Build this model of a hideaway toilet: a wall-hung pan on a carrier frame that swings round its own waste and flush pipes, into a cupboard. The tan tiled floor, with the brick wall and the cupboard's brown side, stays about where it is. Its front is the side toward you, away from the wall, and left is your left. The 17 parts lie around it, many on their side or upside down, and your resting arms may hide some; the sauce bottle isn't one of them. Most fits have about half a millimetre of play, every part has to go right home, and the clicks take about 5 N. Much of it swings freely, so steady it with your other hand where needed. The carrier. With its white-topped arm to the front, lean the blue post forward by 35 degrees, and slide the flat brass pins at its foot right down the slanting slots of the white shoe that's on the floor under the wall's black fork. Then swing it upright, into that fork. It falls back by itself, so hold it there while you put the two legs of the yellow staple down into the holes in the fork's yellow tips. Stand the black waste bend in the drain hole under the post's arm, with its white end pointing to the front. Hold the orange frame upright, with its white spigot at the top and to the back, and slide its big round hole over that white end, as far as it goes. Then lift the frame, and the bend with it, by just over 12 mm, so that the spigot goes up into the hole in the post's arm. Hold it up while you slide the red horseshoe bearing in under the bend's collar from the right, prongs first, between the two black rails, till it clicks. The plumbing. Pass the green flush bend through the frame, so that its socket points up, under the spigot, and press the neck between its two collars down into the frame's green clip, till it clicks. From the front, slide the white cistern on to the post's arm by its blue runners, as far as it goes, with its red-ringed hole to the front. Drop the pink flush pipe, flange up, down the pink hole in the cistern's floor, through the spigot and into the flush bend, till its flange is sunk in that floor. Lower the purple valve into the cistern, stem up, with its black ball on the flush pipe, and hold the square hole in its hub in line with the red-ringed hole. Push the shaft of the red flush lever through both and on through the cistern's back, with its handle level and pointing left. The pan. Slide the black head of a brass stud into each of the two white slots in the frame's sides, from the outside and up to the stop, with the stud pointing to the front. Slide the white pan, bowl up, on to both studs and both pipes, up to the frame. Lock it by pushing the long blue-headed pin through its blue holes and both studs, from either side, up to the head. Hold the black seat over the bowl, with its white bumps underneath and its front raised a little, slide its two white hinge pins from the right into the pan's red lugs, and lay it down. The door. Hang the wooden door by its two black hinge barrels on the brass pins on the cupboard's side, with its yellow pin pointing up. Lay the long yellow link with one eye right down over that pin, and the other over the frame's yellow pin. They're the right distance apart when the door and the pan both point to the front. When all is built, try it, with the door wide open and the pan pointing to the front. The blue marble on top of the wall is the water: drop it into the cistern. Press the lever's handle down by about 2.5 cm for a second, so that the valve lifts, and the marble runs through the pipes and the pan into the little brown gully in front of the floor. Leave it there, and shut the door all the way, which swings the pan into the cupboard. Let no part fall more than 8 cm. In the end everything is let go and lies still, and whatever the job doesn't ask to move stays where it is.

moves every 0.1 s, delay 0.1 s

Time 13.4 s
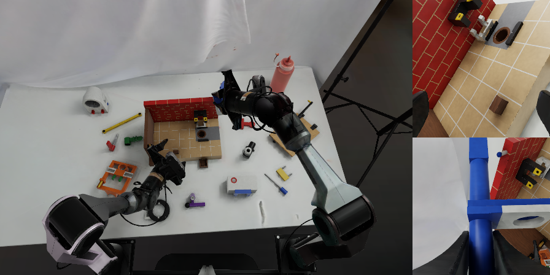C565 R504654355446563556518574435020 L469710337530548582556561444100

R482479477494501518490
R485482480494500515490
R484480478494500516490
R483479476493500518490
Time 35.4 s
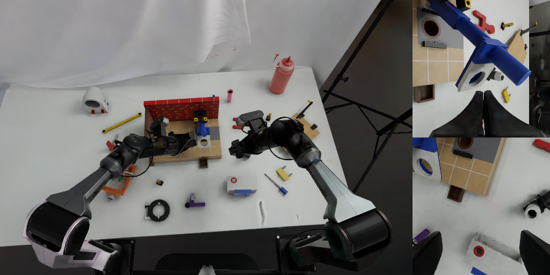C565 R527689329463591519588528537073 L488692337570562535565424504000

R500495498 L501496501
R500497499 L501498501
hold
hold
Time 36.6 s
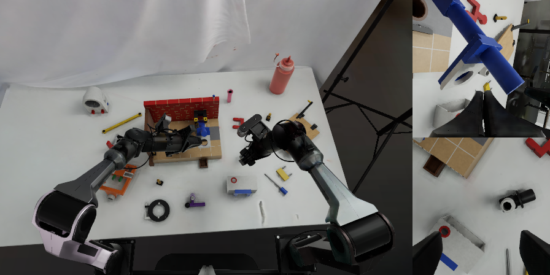C565 R536693327477596518576506564073 L493692337577558527554418520000

R520522497502481487500 L503500497
R520522496502481487500 L503500498
R520523496501481487500 L502500498
R520523496501480487500
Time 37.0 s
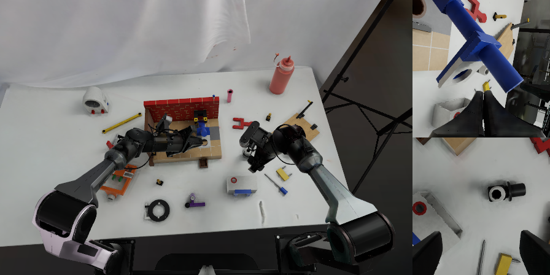C565 R542698327486597518560494580073 L494691337577558526554418520000

R519522495500480487500
R519523495499480487500
R518522494499480488500
R518522494498480488500
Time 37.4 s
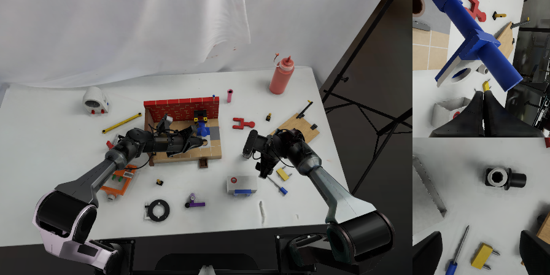C565 R548702326495598518539485591073 L494691337578558526554418520000

R518522493497480489500
R518521493497480489500
R518521493497479489500
R517521492496479489500
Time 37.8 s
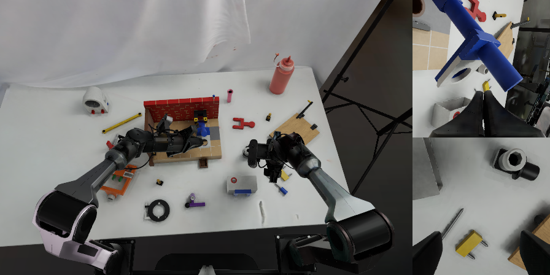C565 R554707324503598517514482597073 L494691337578558526554418520000

R517520492496479489500
R516520491495479489500
R516519491495479489500
R516519490495479490500
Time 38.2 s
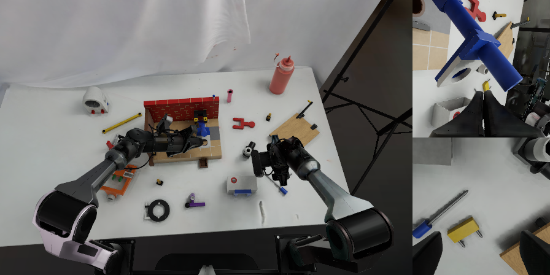C565 R559710323510598517488484598073 L494691337578558526554418520000

R516519490494479490500
R515519490494479490500
R514518490494479490500
R513517490494480491500
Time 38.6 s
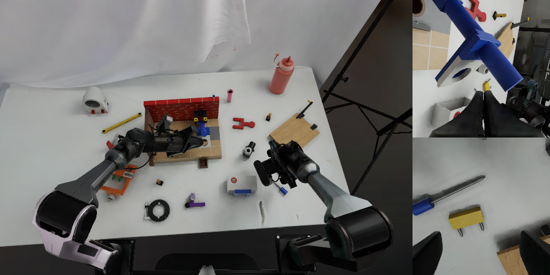C565 R563714321517597516464491593073 L494691337578558526554418519000

R510515491494486494500
R507515493495491496500
R506516494496494497500
R505516495496496498500
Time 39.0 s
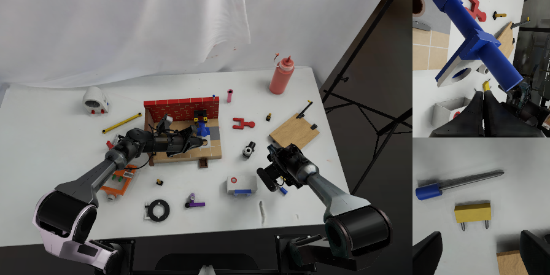C565 R566716320521596516449496586073 L494691337578558526554418519000

R505517495497496498500
R505517495497496498500
R505516494497497498500
R504513494496498499500
